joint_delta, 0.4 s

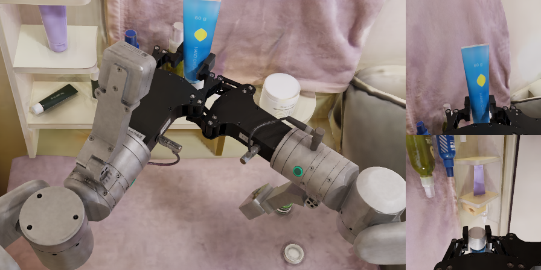R joints 72 28 -106 -103 -111 20 34, 478 142 299, 68 73 -1, -73 68 1, 26. L joints -19 68 48 -119 -55 -19 11, 477 149 349, 83 -54 12, -54 -84 -3, 29. Camera -5 206 809, 62 -10 -78, -5 -99 9

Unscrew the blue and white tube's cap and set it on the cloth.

R483469506505485492596475 L526444483488558546592471
